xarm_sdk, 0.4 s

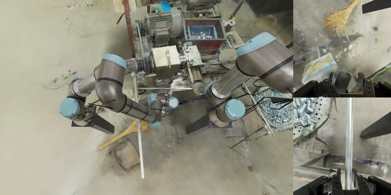R 290 -717 826, 0 1 -100, -32 95 1, 26. L 172 -69 670, 37 24 -89, 20 92 34, 56. Camera -237 12 1846, 34 2 -94, 1 -100 -2
right.set_servo_cartesian([290.5, -716.8, 825.5, 179.7, -0.1, -161.2])
right.set_gripper_position(256)
left.set_servo_cartesian([172.0, -69.1, 669.5, 159.4, 17.2, 161.2])
left.set_gripper_position(540)

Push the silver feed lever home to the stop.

right.set_servo_cartesian([302.0, -743.4, 826.4, 180.2, 0.0, -153.3])
right.set_gripper_position(251)
left.set_servo_cartesian([172.1, -69.1, 669.6, 159.4, 17.2, 161.2])
left.set_gripper_position(539)
